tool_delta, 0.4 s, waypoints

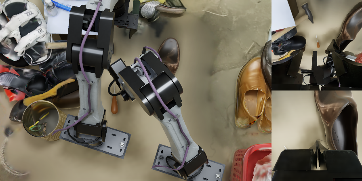R 28 1190 341, 32 78 53, 90 -7 -43, 0. L -64 1029 466, 0 100 -1, 99 0 -11, 87. Camera 1239, 0 97 25, 100 0 0

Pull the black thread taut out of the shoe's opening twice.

R498502499500498499499
